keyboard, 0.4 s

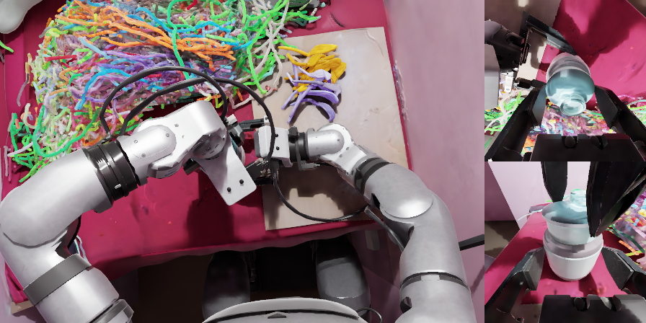R -85 671 100, -98 19 -7, -7 0 100, 79. L -101 620 96, -2 100 -2, -85 -3 -53, 68. Camera 718, -10 99 13, 100 10 0

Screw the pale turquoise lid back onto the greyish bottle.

R> x41 L> e17 x3
